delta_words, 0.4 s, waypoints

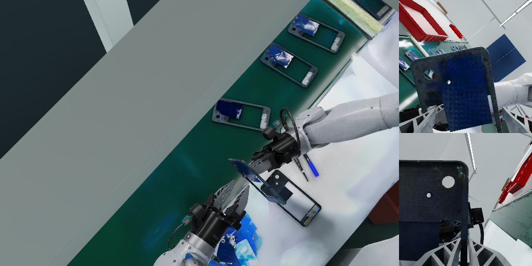R 118 1222 213, -79 -25 -56, -43 88 22, 5. L 99 1172 173, 58 5 82, 54 -77 -34, 53. Camera 1390, 0 97 25, 100 0 0

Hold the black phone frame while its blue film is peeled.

R near 2 tipaway 2 tipleft 3 close 5 L left 6 up 4 away 4 tipnear 6 cw 1 tipright 4 open 1
